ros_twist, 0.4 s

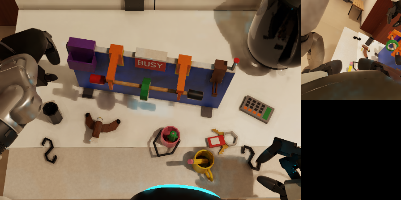R 198 -171 188, -6 95 -32, 88 20 44, 24, tips -30 67 126, -27 99 122, -56 44 54. L 354 241 200, 2 -28 -96, 99 17 -3, 24, tips 7 71 130, 3 101 134, 43 41 59. Camera 16 30 871, 40 2 -92, 10 -100 2

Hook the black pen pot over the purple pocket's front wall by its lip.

right_twist: {linear: {x: 0.000, y: 0.000, z: 0.000}, angular: {x: 0.00, y: 0.00, z: 0.00}}
right_gripper: {position: 0.031}
right_thumb: {thumb_x: 0.000, thumb_y: 0.000, thumb_z: 0.000}
right_index: {index_x: 0.000, index_y: 0.000, index_z: 0.000}
right_middle: {middle_x: 0.000, middle_y: 0.000, middle_z: 0.000}
left_twist: {linear: {x: -0.058, y: 0.035, z: -0.107}, angular: {x: 0.01, y: -0.01, z: 0.19}}
left_gripper: {position: 0.021}
left_thumb: {thumb_x: 0.000, thumb_y: 0.000, thumb_z: 0.000}
left_index: {index_x: 0.000, index_y: 0.000, index_z: 0.000}
left_middle: {middle_x: 0.000, middle_y: 0.000, middle_z: 0.000}
